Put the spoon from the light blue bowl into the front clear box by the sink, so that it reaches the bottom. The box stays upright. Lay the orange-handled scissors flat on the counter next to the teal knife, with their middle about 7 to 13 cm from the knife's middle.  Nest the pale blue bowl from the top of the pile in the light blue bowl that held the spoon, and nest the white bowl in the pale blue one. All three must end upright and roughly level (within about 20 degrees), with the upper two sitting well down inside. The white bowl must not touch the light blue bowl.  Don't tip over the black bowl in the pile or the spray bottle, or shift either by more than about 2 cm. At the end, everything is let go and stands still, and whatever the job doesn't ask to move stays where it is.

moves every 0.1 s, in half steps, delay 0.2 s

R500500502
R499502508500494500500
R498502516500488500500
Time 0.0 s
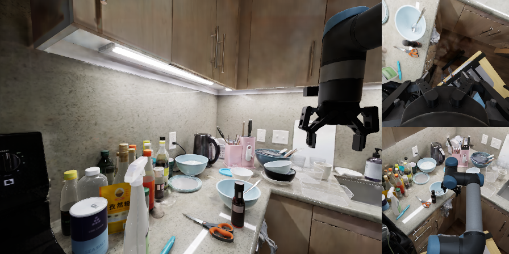C506 R587521342501600499596498473085

R499504526500480500500
R498506534500474500500
R497510542500468500500
R496512550498462500500
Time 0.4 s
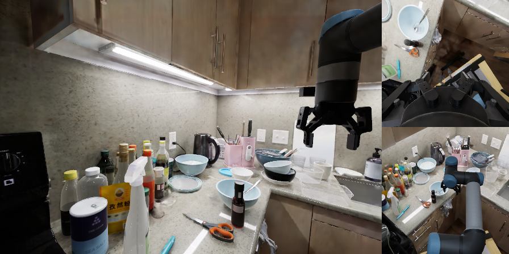C506 R587522346501600499598498483085

R495514556498458502500
R494516562498454502500
R494520566500450502500
R495524572500446500500
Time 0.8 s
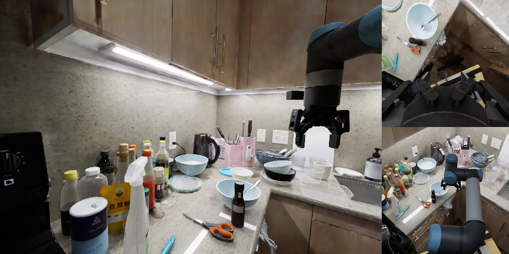C506 R586524355501600499600499508085

R495528574500444500500
R492530578500442500500
R492534578500440502500
R492538580498438502500
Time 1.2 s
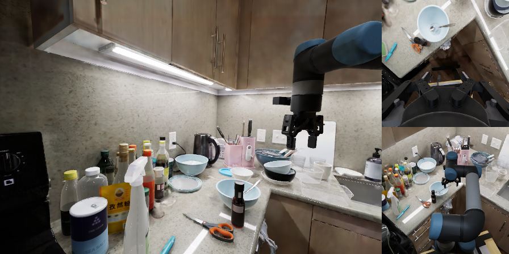C506 R585528369501600500591499541085

R492542580498438500500
R492546580500438500500
R490548577500438500500
R490552575500438502500
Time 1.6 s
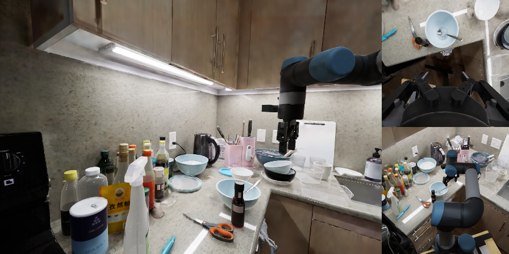C506 R584534382501600500572500569085

R491552573498440500500
R493554570500442500500
R492554565500446500500
R492554560500448502500
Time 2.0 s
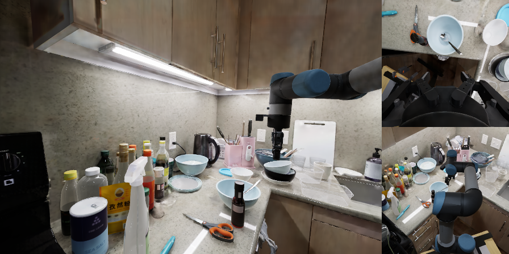C506 R582543395501600500541500591085

R493552556498450500500
R493550552498454500500
R494548546500460500500
R493544537500464502500
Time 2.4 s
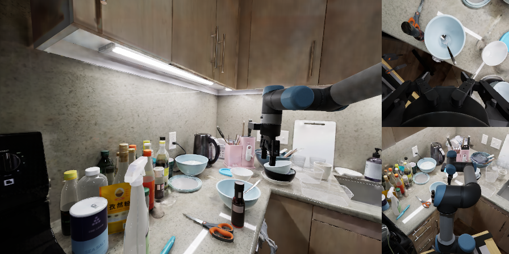C506 R580553408501600500505500600085

R494538531500470500500
R497530526498476500500
R498524518498482500500
R499516510498488500500
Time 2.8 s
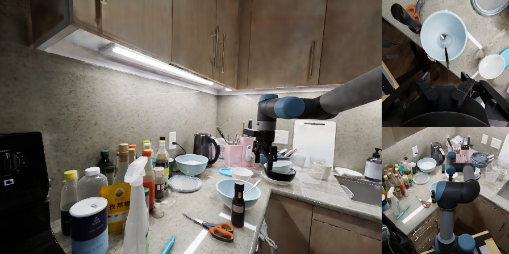C506 R579559413500600500488500599085

R499510504
R500504500
hold
hold
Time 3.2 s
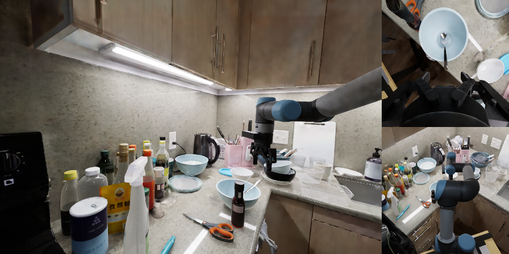C506 R579561415500600500481500598085

hold
R498514500500498500480
R494526499500494500480
R492534499500492500463
R492534497500492500478
R494534497500494500468
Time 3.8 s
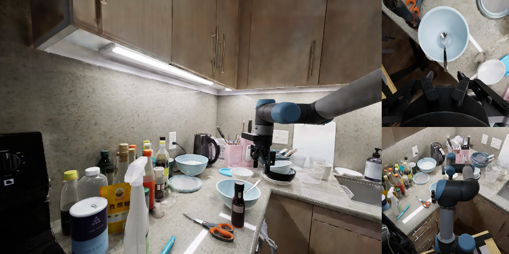C506 R579564416500600500478500598064

R496536498500494500483
R496536498498496500487
R498536498
R498536498
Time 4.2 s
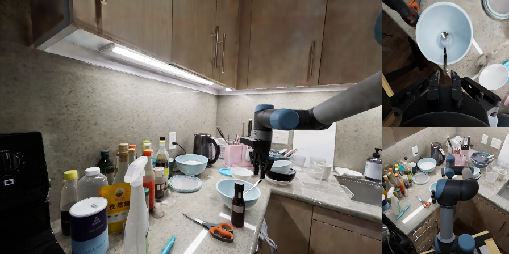C506 R578569416500600501475499597032

R500536498
R500530498
R500524498
R501514496500500500468
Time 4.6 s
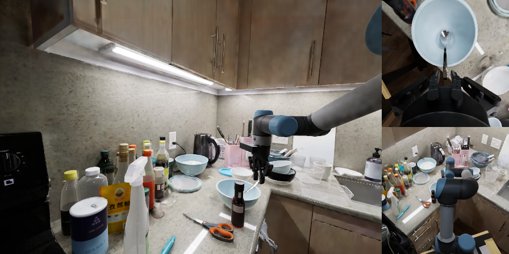C506 R578575416500600500475500597032

R501508496500500500468
R501504496500500500471
R500502498500500500486
R500502498500500500487
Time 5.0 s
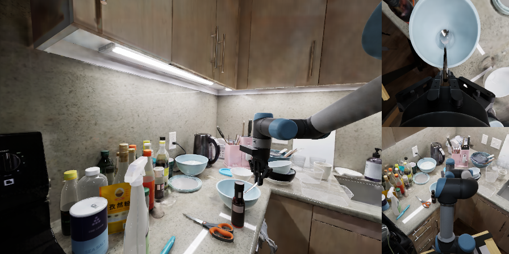C506 R578577416500600500475500597013

R500502498500500500487
R500500498500500500487
hold
hold
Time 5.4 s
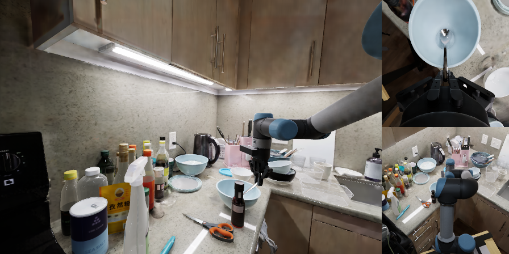C506 R578578415500600500475500597013

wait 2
R500486500
R500472500
R510444501
R520426503
R540410505
R554406505
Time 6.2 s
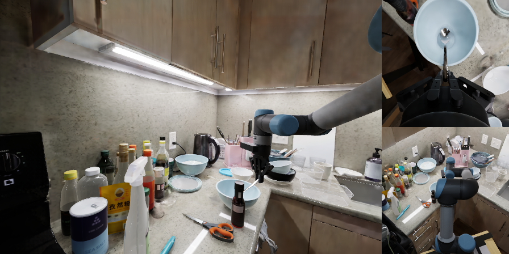C506 R579570415500600500474500597013

R564404506
R564402506
R542436505
R518470504
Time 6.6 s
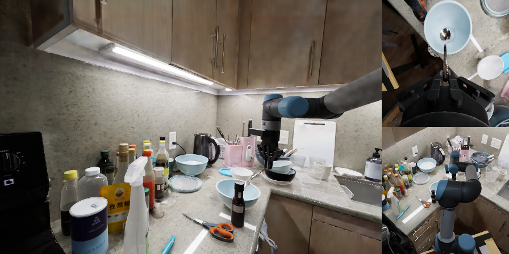C506 R588556415500600500474500597013

R502496502
R502496502
R502496502
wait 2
R519502508500506502490
R573510525499520504490
R651524546499540508490
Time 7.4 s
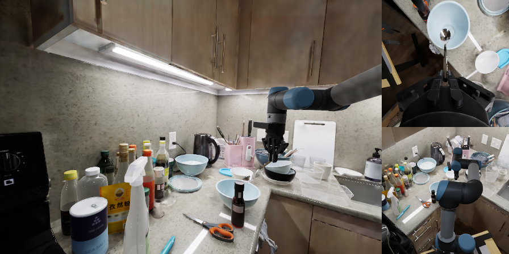C506 R592550416500600500475500597013

R727536553499556510490
R781544544500568512490
R810548521502574512490
R703534506501548508490
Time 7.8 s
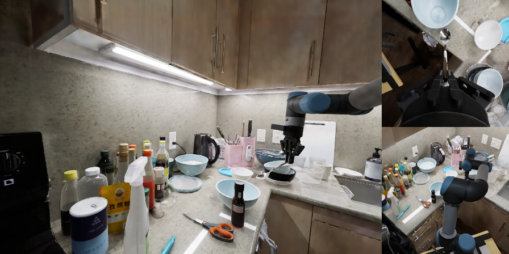C506 R627555424494600500505500600013

R693532488501546508490
R693532474501546508490
R731538461503554508490
R649526469503536504490
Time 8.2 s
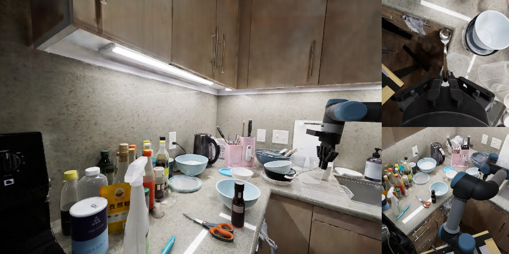C506 R662561423490599504533500594013

R567514484502516502490
R517506496
R500506500
R500504502
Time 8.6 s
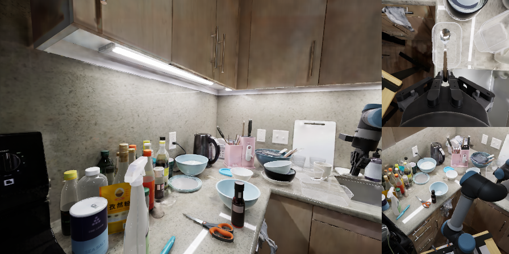C506 R687564418488599508552499586013

R500504502
hold
hold
hold
